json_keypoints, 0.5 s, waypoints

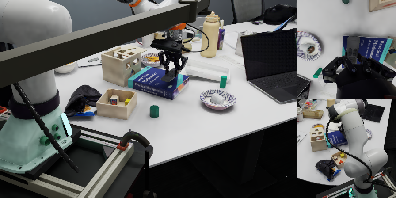R 643 -171 95, 1 2 -100, 13 99 2, 45. Camera -514 -541 666, 80 33 -50, 39 -92 0
{"arm": {"points": [641.1, -172.7, 215.4, 638.3, -202.9, 94.9, 646.9, -138.7, 96.0]}}

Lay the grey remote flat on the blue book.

{"arm": {"points": [669.4, -168.8, 184.0, 665.7, -180.9, 64.1, 668.8, -156.8, 64.0]}}
